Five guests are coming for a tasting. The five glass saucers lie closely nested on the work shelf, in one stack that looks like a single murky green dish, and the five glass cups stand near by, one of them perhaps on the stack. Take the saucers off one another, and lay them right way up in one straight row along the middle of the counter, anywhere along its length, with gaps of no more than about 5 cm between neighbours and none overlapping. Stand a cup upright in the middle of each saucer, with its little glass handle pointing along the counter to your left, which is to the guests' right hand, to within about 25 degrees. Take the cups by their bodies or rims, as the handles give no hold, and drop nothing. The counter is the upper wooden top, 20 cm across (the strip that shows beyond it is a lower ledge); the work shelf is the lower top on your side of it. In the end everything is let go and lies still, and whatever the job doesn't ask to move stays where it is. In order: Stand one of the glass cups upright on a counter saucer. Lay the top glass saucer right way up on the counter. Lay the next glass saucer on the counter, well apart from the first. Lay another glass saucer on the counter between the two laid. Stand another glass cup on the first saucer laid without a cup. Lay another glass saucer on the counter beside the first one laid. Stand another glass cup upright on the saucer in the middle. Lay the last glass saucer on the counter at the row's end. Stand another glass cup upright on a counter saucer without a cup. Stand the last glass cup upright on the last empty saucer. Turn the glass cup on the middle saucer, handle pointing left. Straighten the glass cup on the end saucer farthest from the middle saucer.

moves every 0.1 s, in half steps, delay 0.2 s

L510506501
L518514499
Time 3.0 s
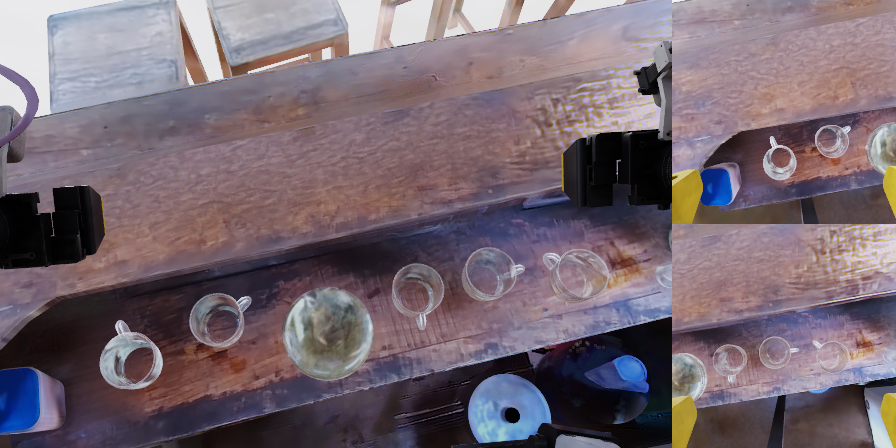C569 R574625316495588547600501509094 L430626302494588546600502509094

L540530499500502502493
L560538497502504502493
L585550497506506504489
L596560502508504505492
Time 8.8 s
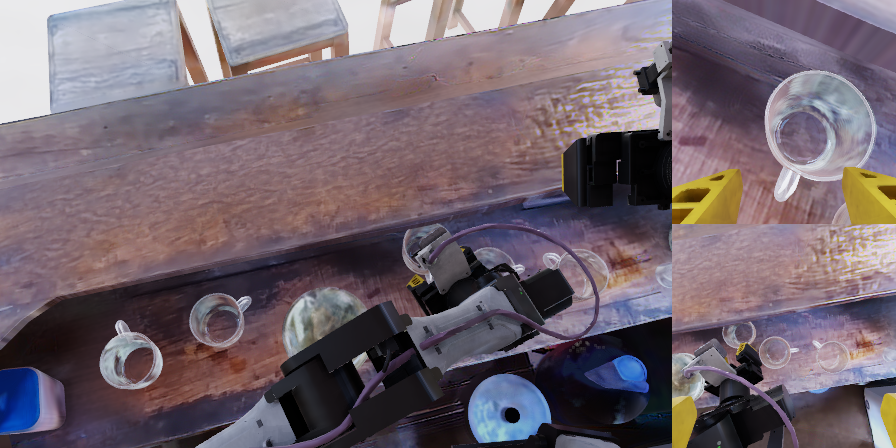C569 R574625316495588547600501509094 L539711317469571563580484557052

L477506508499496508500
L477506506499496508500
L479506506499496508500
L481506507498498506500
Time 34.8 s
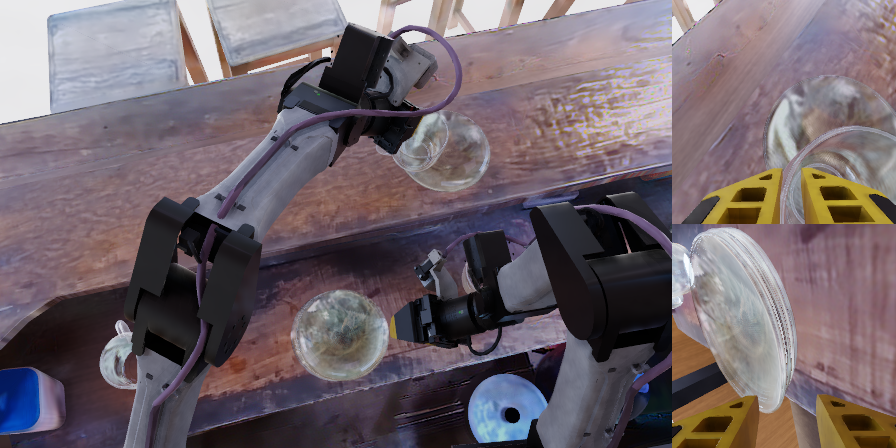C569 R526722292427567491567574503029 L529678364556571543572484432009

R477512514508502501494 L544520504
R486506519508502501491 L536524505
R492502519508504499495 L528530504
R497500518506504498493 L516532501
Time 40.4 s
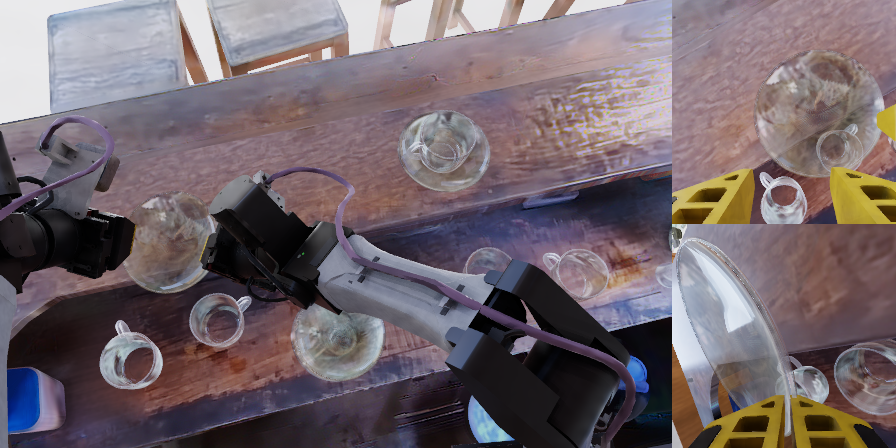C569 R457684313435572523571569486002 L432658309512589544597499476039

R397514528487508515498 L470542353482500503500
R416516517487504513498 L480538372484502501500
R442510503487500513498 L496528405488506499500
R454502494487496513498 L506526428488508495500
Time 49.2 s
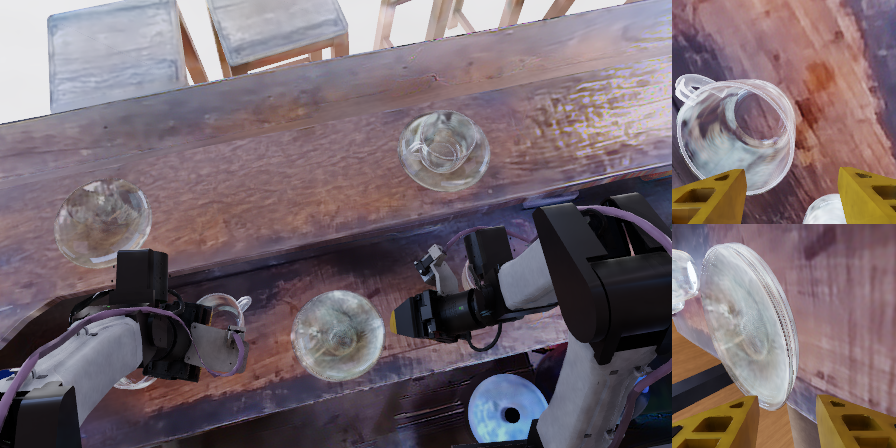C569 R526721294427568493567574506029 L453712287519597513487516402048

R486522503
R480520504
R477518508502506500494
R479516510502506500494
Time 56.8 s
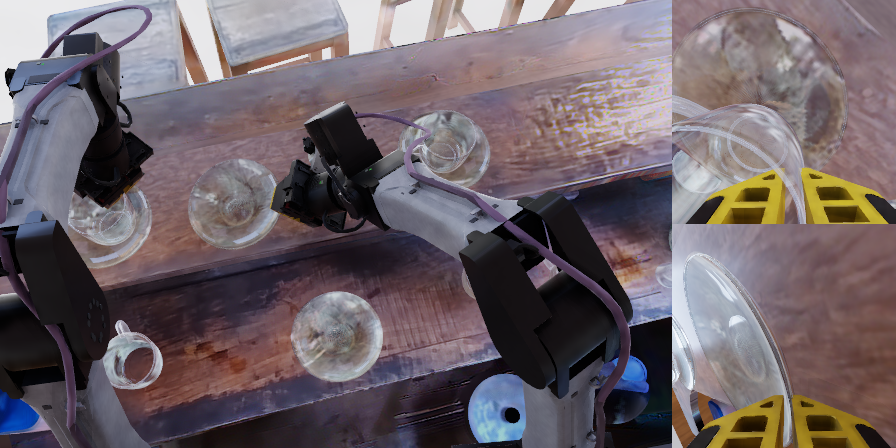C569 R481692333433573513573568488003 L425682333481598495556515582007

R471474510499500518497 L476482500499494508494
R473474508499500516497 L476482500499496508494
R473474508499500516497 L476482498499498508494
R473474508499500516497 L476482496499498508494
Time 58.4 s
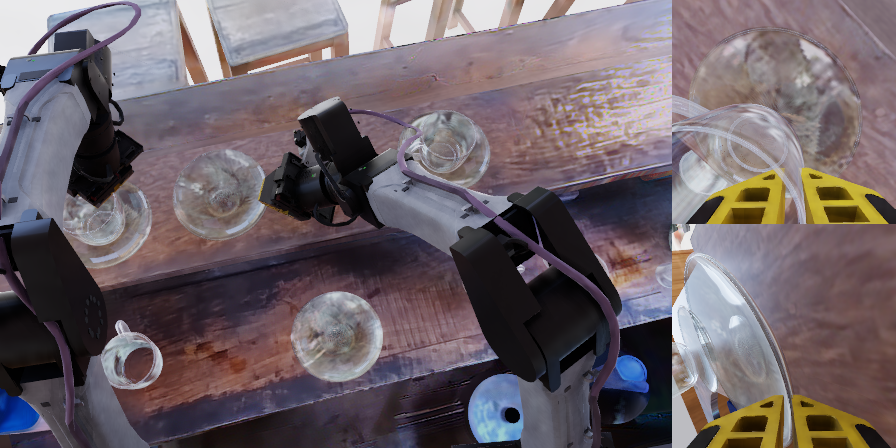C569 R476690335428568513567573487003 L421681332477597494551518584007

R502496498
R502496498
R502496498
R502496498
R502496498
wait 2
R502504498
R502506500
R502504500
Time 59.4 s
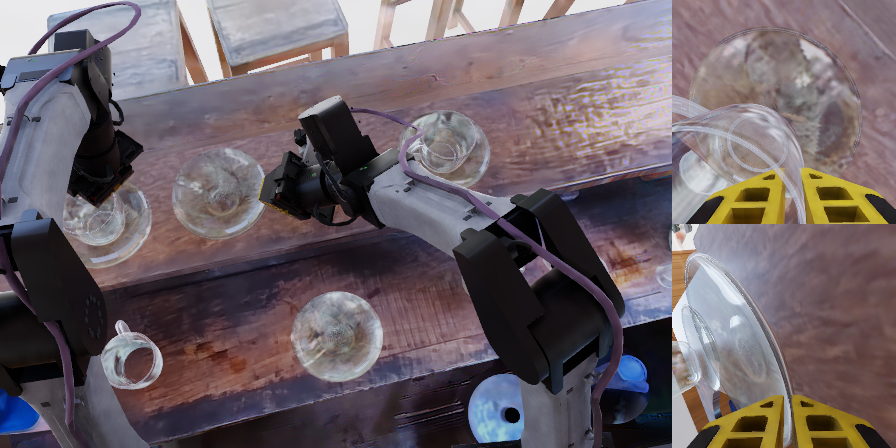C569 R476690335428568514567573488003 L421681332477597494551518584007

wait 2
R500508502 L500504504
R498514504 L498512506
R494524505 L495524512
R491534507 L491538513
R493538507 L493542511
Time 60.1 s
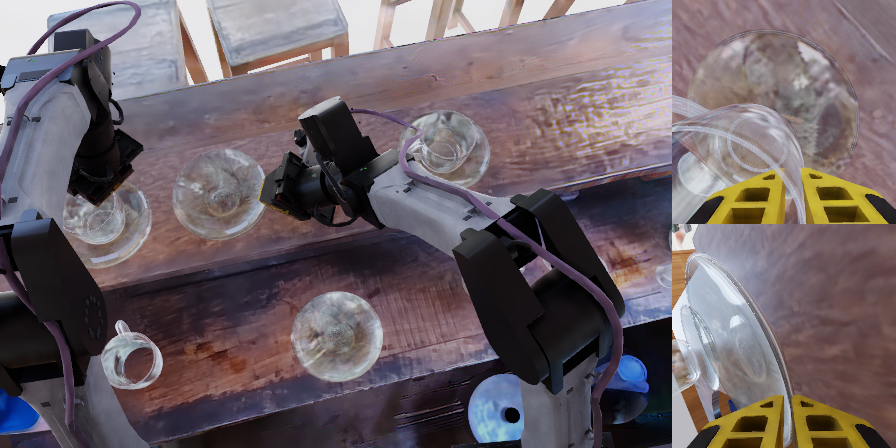C569 R476690335428568513567573488003 L421681333477597494551517584007

R496544506 L495548510
R498544504494500496497 L500546504492502497494
R500538504494500496497 L500542498492502497494
R500532504494500498514 L500536496492502497528
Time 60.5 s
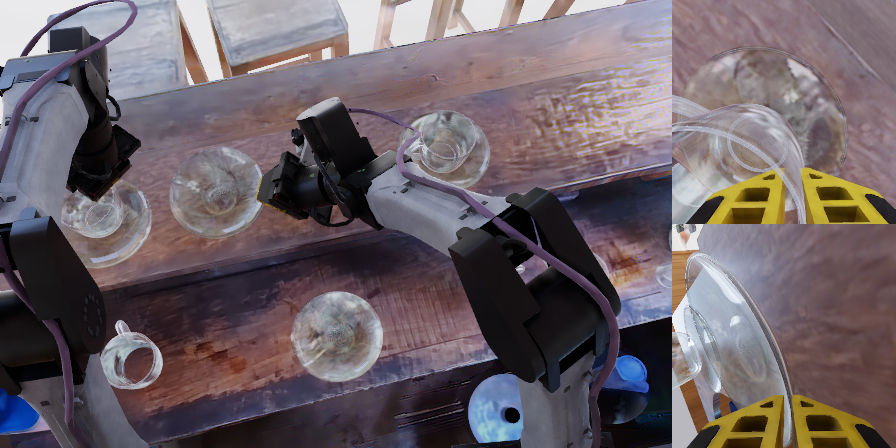C569 R475690335427567514566574489003 L420682336476597498551514585007

R500528504496500498513 L500532494492500497528
R500526504496500498511 L502528494492500497521
R504528502494500496500 L505524492492500497500
R508522499494500496505 L508506495492500497500
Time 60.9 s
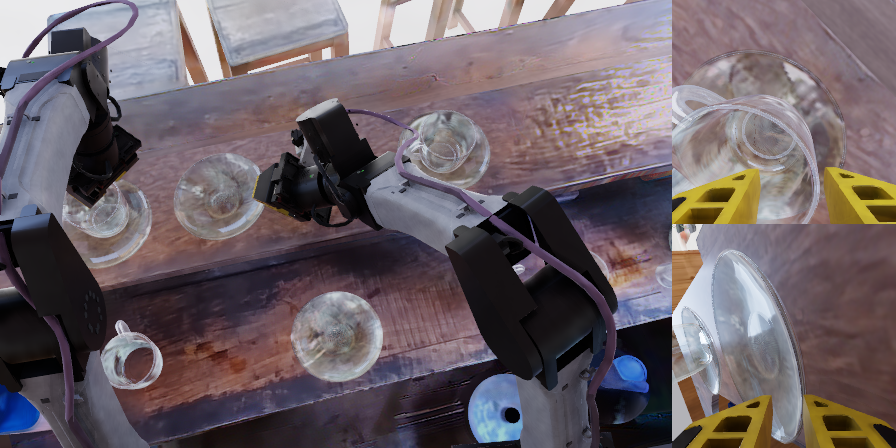C569 R475691336427567515566575490015 L420682336476597498551514585033

R512508499496500498505 L512490495492500497500
R520494498496500498508 L516470495492500497506
R526486496496500498506 L521462494492500497506
R529482490 L519472486488502497500
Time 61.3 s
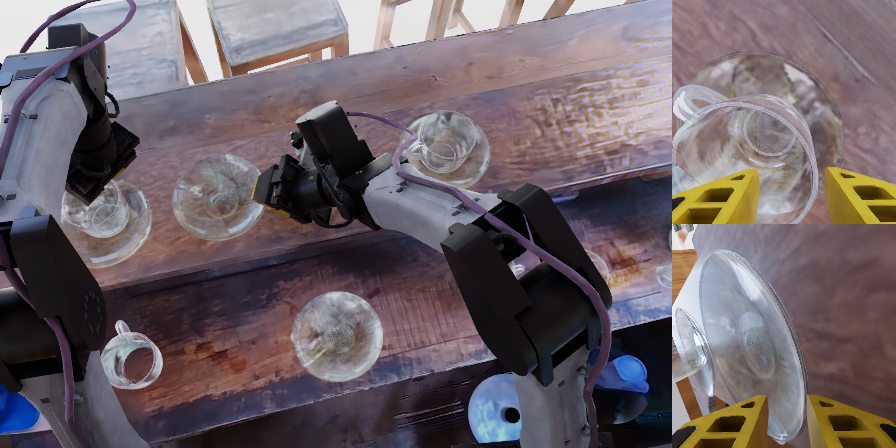C569 R475693335427567514566574489020 L419680337476597499551514585035

R535476487 L518486481488502497500
R549474468 L515492469488512499500
R560478449496496496500 L511488461490524499500
R581484420497492494500 L503474440496544502500
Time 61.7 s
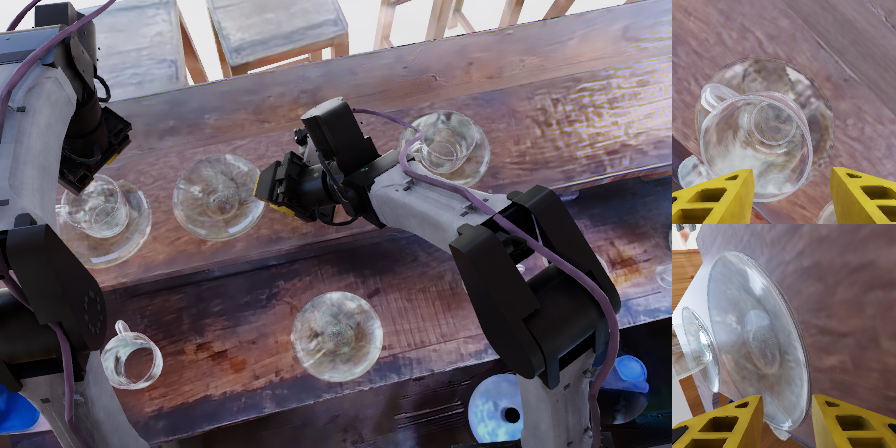C569 R477690335426566514565575489024 L420673337476597499552514585039

R594486403496488496500 L494456427502558504500
R608502384496484496500 L487456415507578507505
R611514375496482496500 L477464414513592507505
R613538373498480496505 L483500414511604507505
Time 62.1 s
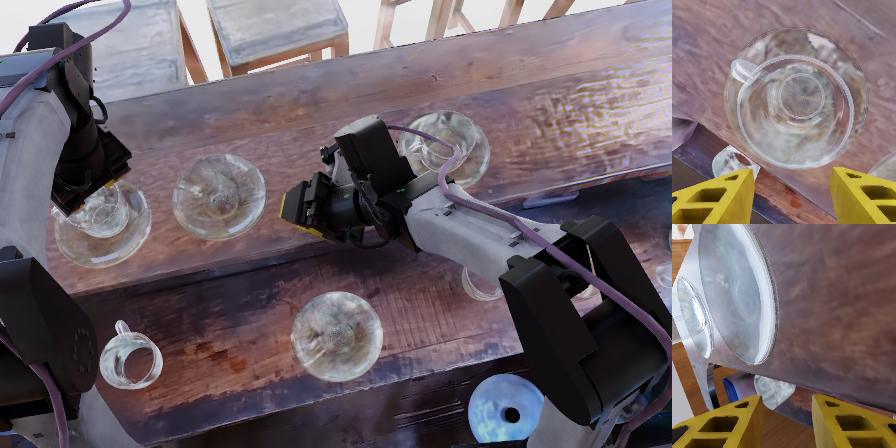C569 R488687324426567512566574491024 L420669326476597500567517572040

R613554373498478498505 L494526425514612505500
R611574391498478498500 L515558441516618503500
R608586408500476500500 L528578452518620501500
R596596436504476502500 L543598461520620500500
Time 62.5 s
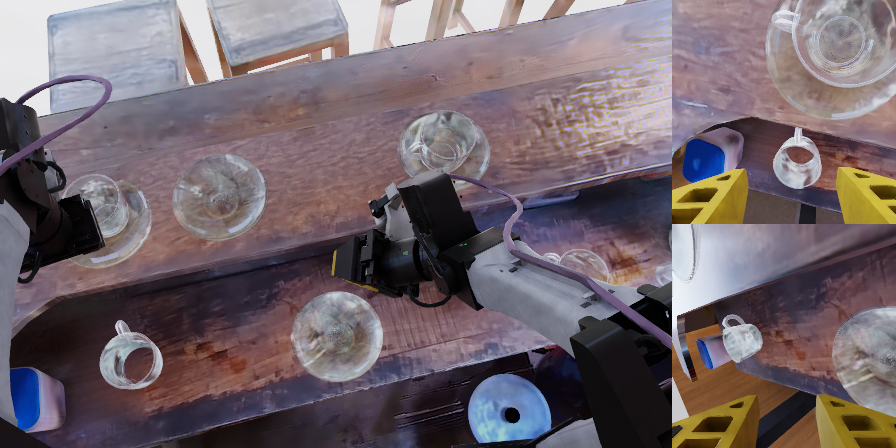C569 R507692305427568505568573494029 L417668306477596515592517536046

R588604449504474502500 L553610468524620498500
R565606463504474502500 L553612464526616496500
R544598474504476504500 L548606458529614494500
R516576481505480506500 L536590453529608492500
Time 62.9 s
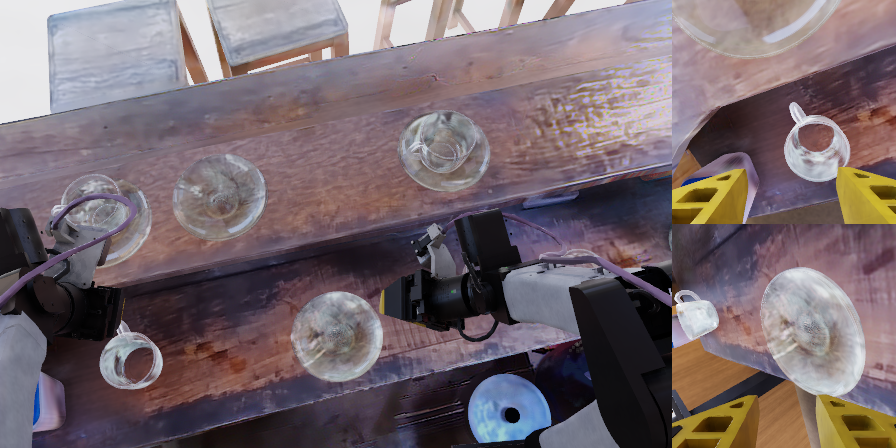C569 R523708297428569499569572497029 L422685292491596525598513486046

R499556488505484506500 L532582446529606492500
R488530497507488507500 L526570448529594492500
R484518499506492504500 L528566448525586492500
R487510489500494504500 L527552464523570494500
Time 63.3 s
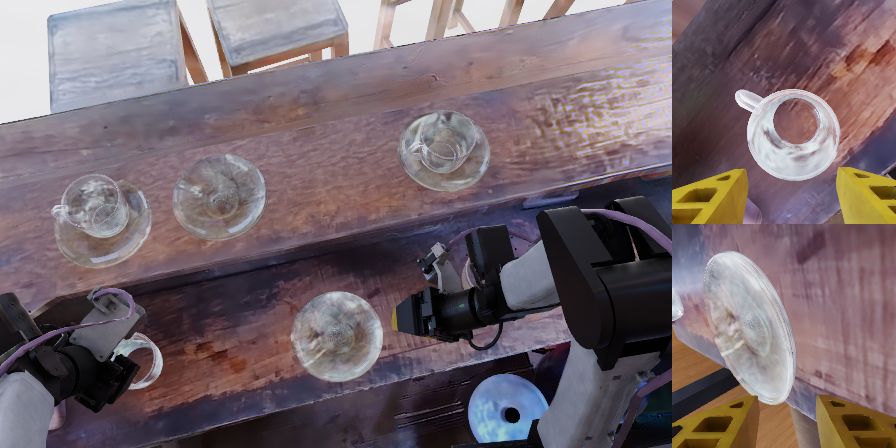C569 R527721295428569495569572503029 L425701279508595531583510446046

R493506483494496503500 L528542480521556494500
R500504480490500501500 L526530496518540495500
R500504478488500501500 L528524506515526493500
R500504476488500501500 L525514508513514493500
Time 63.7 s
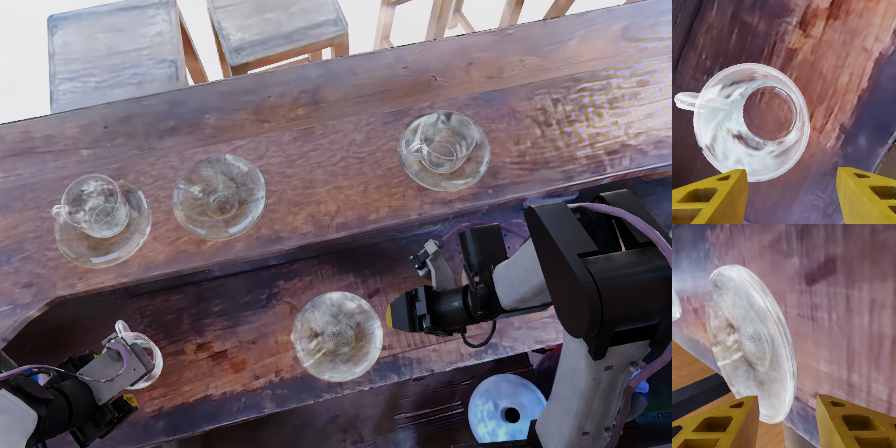C569 R525722297427568497568573509029 L425710271519593531565512425046

R502504476488500501500 L525508508511508491500
R502506476488500501500 L528506504509504489500
R502506476488500501500 L530506502507504487500
R502504480490500499500 L532506501505502486500
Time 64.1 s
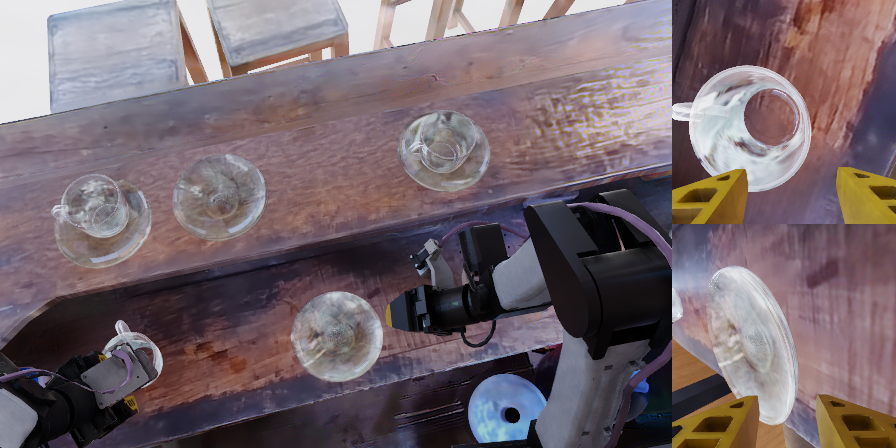C569 R525722297427568497568573509029 L425712272519593533559516421046

R501502486494500500500 L532506501505502486500
R501500492 L526504500503502488500
R500500496 L516500503503502492500
L508498503
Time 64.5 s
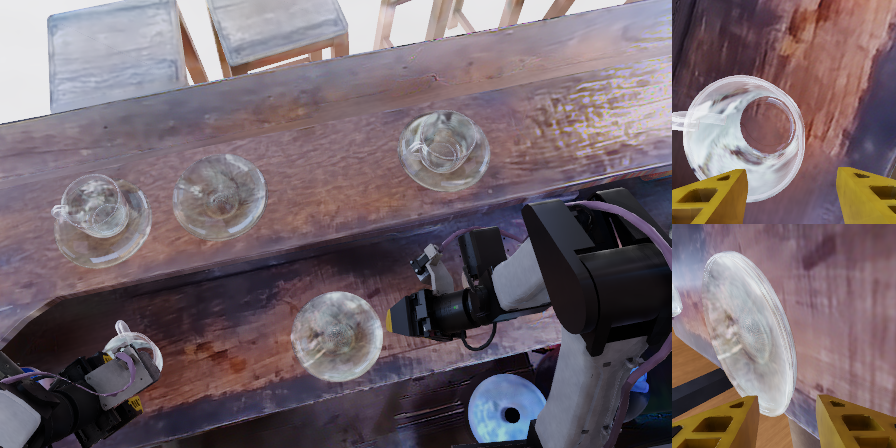C569 R525723295427568494567574506029 L427712272522591534558516420046

L504498502
hold
hold
hold
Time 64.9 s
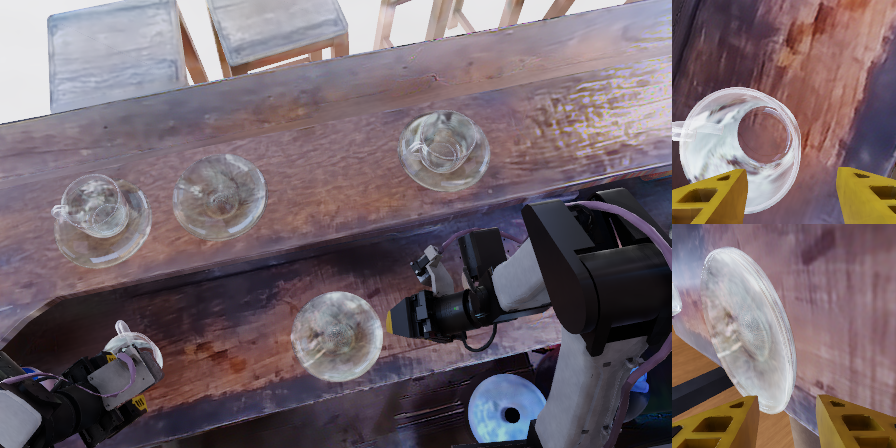C569 R525723294427568494567574505029 L428712272524590535559515421046

R494510496
R491520491
R483526493
R478524502
R477516514506502500494
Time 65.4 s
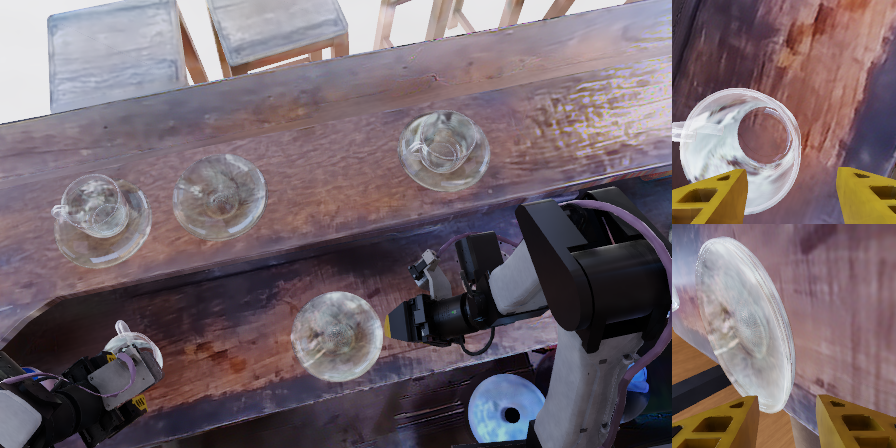C569 R524724293427568492567574505029 L428712272524590535559515420046

R478512518508504501494
R486508519508504501491
R493506517508504499495
R499504516506504498500
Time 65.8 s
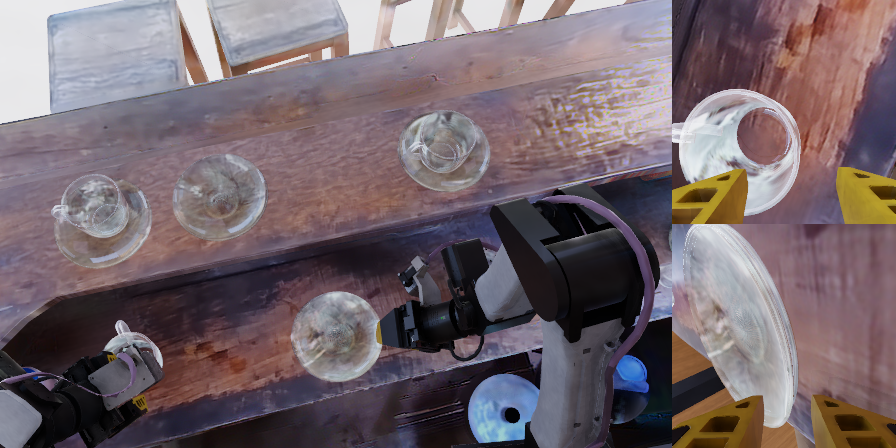C569 R521727291426567491567574504022 L429712272524590535558515420046

R501504512506502498500
R501506512
R503506510
R503504508504502498495
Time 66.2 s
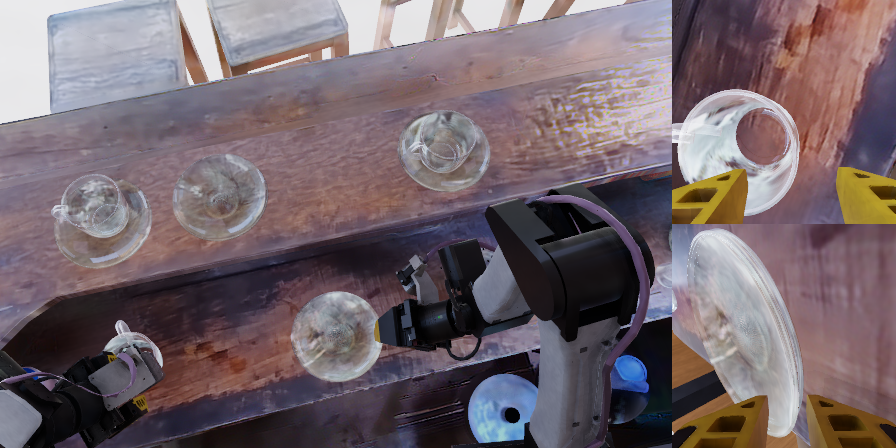C569 R520727292426567492567574504019 L429712272525590535558515420046

R503504508504502498495
R503504506
R504504504
hold
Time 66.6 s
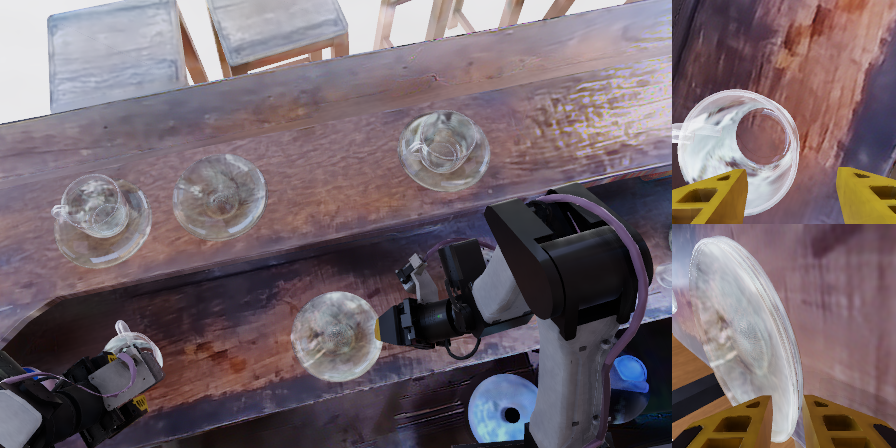C569 R520728293426567494566574506015 L429712272525590535558515420046

hold
R500500500498500498485
R500500498498500500485
hold
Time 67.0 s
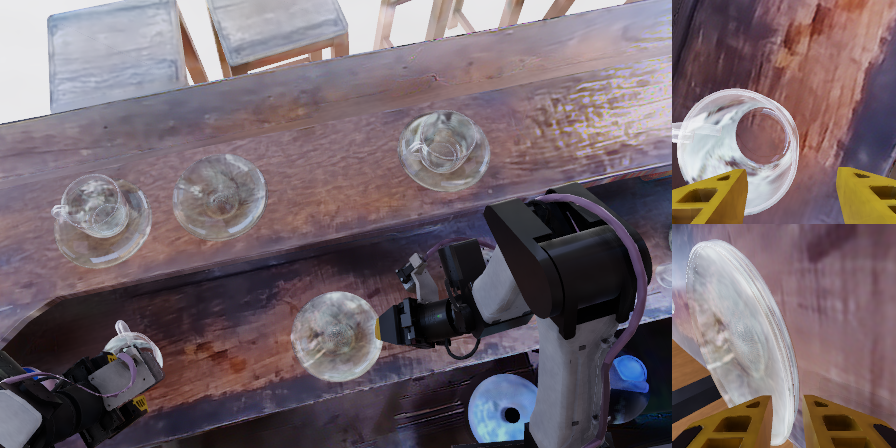C569 R520728293426567494567574506009 L429712272525590535558515420046

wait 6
R500498498500500500514
R500498498500500500512
R502498500500500500511
R502496502
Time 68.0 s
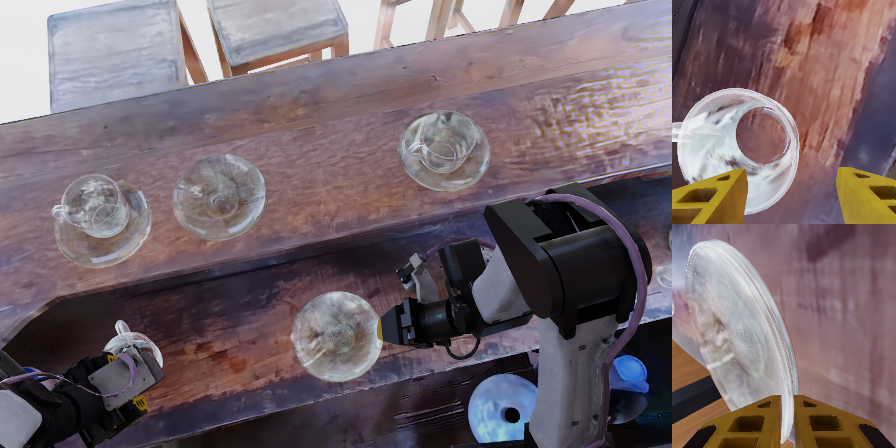C569 R520728293426567494567574506010 L429712272524591535558515420046

R506490502502500500505
R510484505
R515476507504498500508
R517468511508498503506
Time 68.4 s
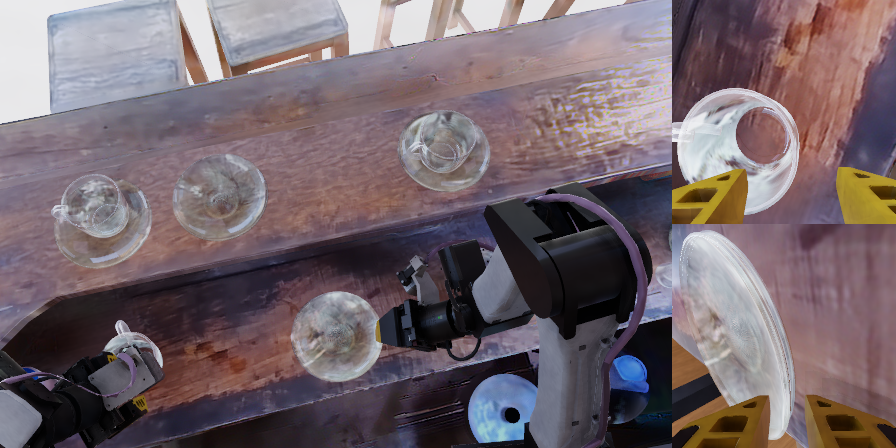C569 R521728292427568492568573503018 L429712272524591535558515420046

R519464512508496503505
R519466510508496503500
R515470507506494502500
R511474507506494502500
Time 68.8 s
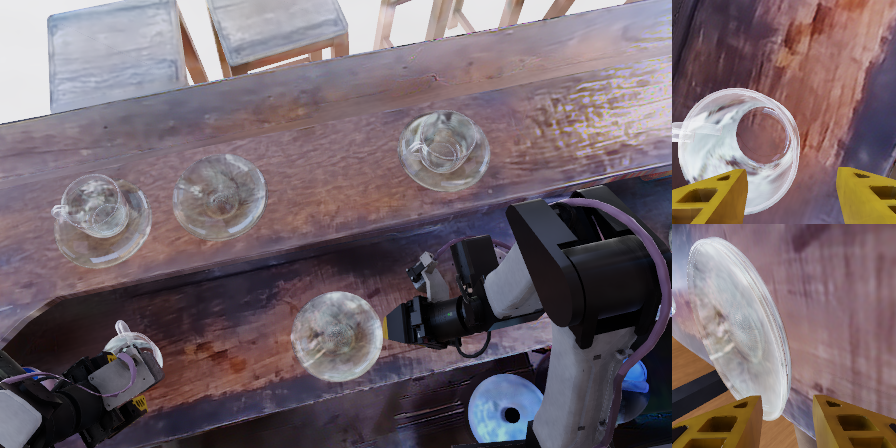C569 R524725293427568493568573502026 L428712272524591535558515420046

R499484508506494504500
R489494507508496505500
R487496509508496505500
R489494511508498505500
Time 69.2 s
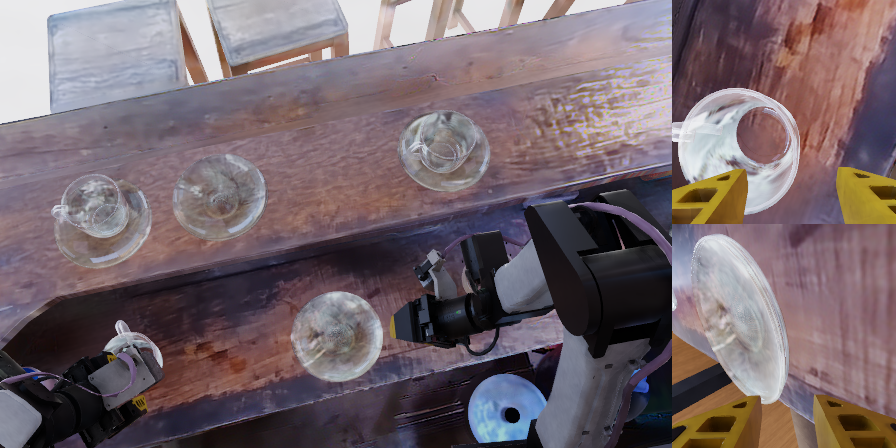C569 R526723292428569492569572502026 L428712272524591535558515420046

R489496507506498504500
R489496507506498504500
R491496507506498504500
R491496507506498504500
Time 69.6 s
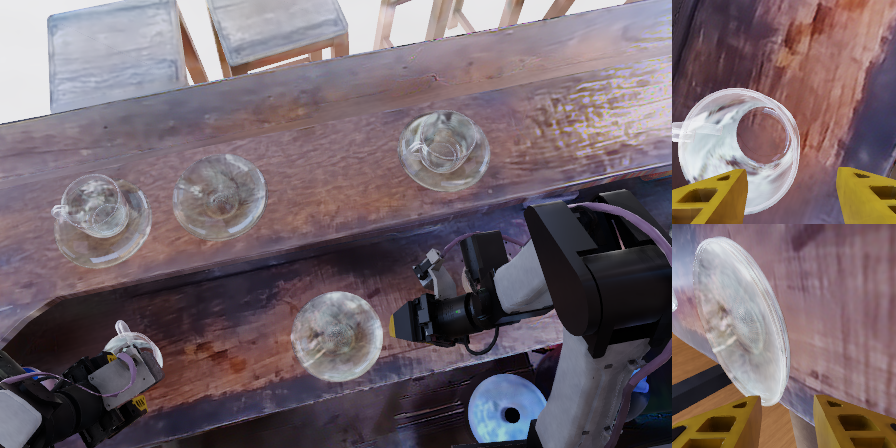C569 R526723293428569493569573503026 L428712272524591535558515420046

R494496505
R494496503
R496496502
R496498500
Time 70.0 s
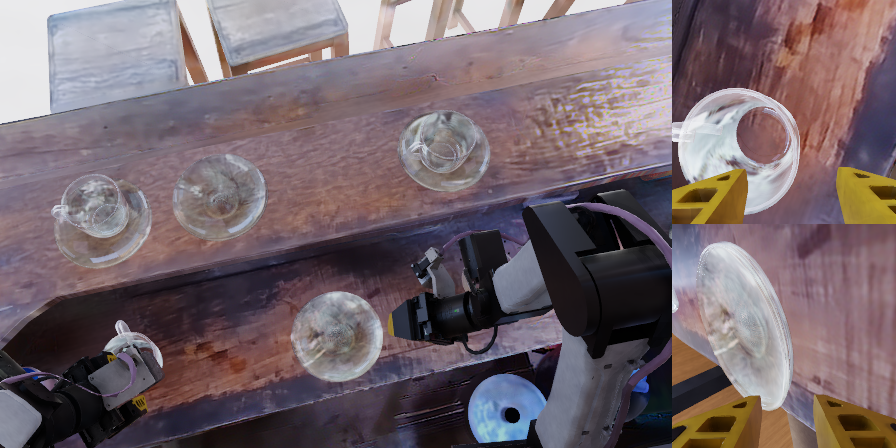C569 R525723294427568494568573505026 L428712272524591535558515420046

hold
hold
hold
hold
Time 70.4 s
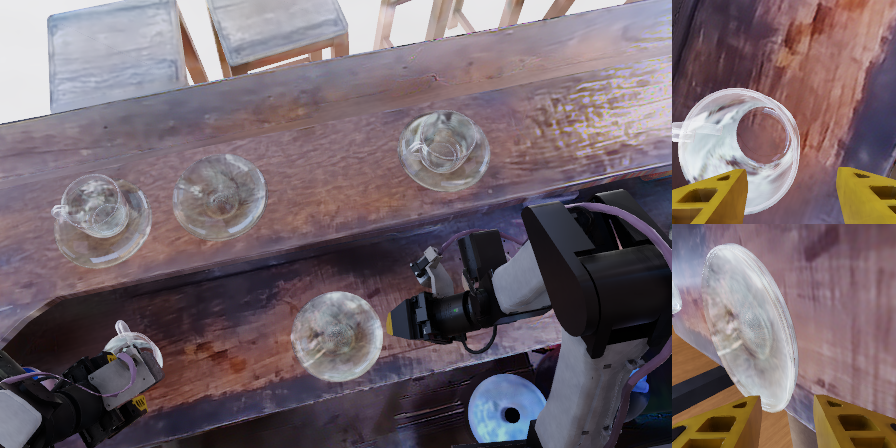C569 R525723294427568494567574506026 L428712272524591535558515420046

R496512498
R490522495
R482526495
R478522498
R480514504502502500496
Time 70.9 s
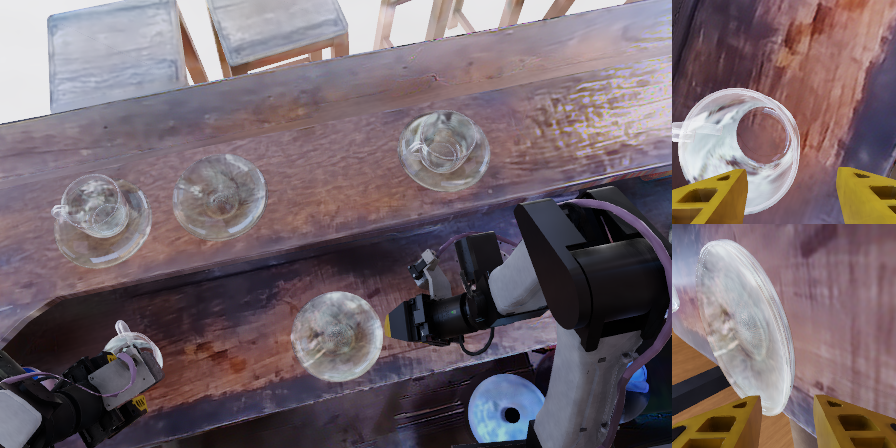C569 R524725293427567493567574505026 L428712272524591535558515420046

R483510507
R491506507502504498493
R496502506502504498495
R500502504
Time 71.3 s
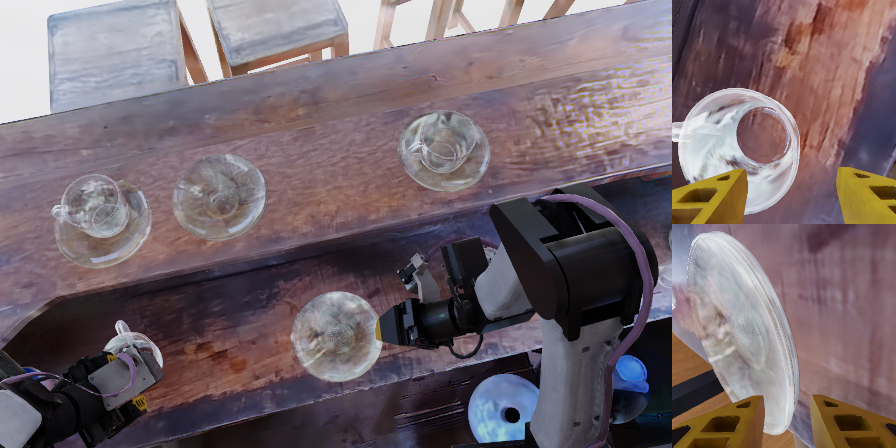C569 R520727292426567492567574506022 L428712272524591535558515420046

R504502502
R504504500
R504504500
R504504500
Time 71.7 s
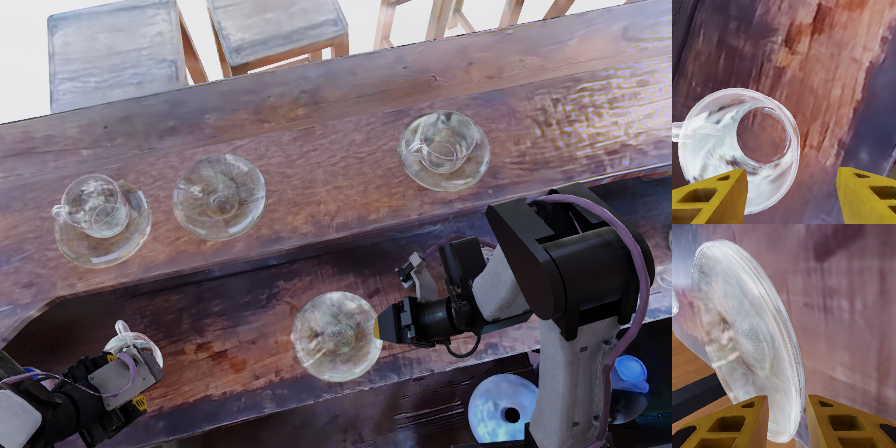C569 R520727293426566493566575505019 L428712272524591535558515420046

R504504500
R504504500
R504502502
hold
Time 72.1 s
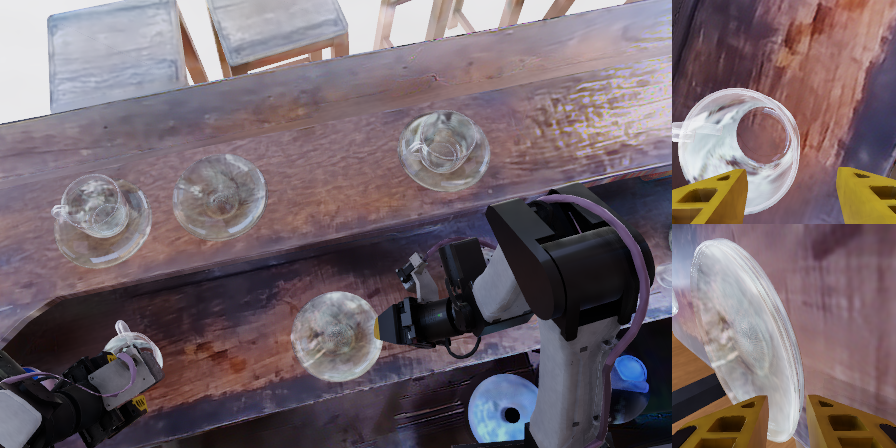C569 R520727293426567493566575505019 L428712272524591535558515420046

R502500500500500500481
R500500500500500500481
R500500500500500500494
hold
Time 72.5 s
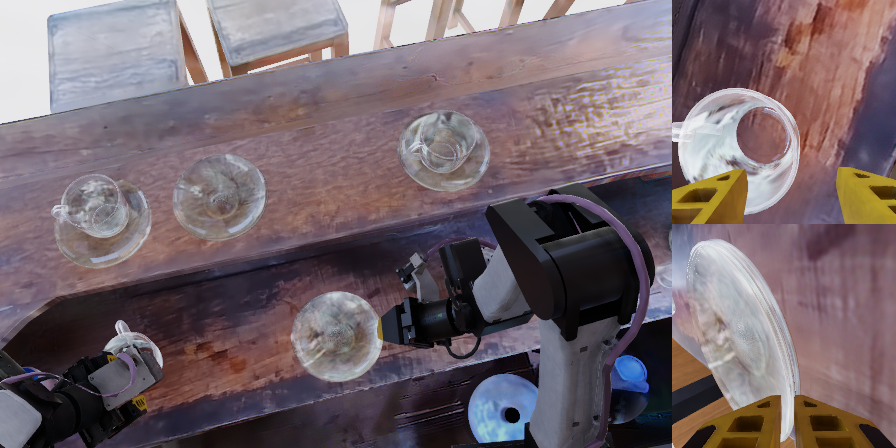C569 R520728293426567494567574505004 L428712272524591535558515420046

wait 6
R500500500500500500514
R500500502500500500513
R502498500500500500511
R504496500
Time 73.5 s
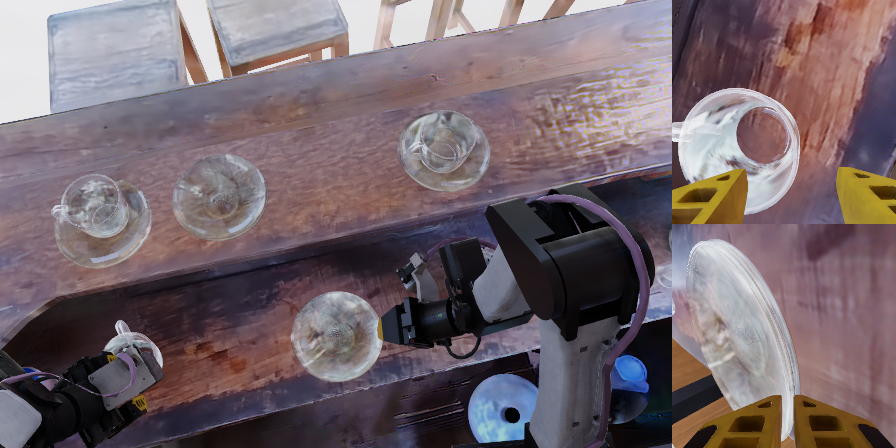C569 R520728293426567494567574505010 L428712272524591535558515420046

R508490501500500500505
R512486501
R516478501502498500508
R520470506502498500506
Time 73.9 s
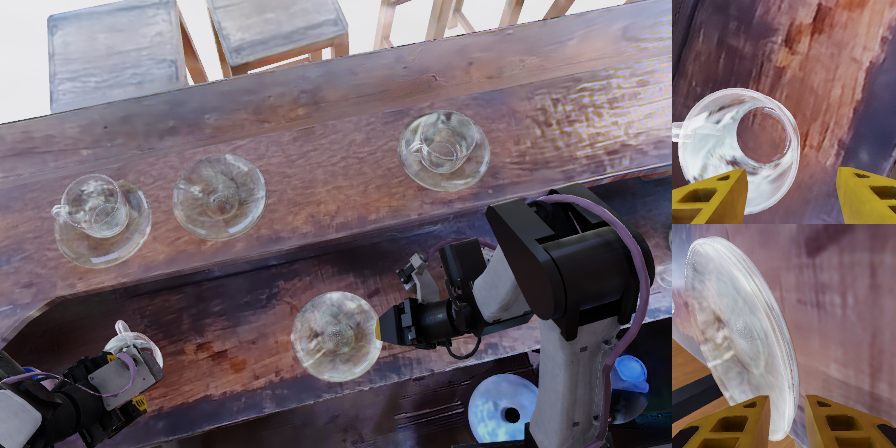C569 R520728292427568493568574504018 L428712272524591535558515420046

R522466504502498502505
R524468502
R520474500
R514478501
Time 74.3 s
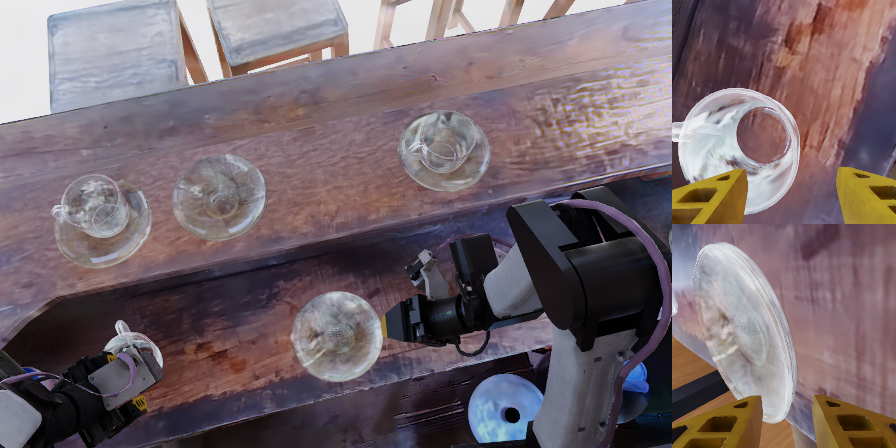C569 R524725293427568494568573504025 L428712272524591535558515420046

R500486502502496504500
R488494505504496504500
R488494505504496504500
R489494507504498504500
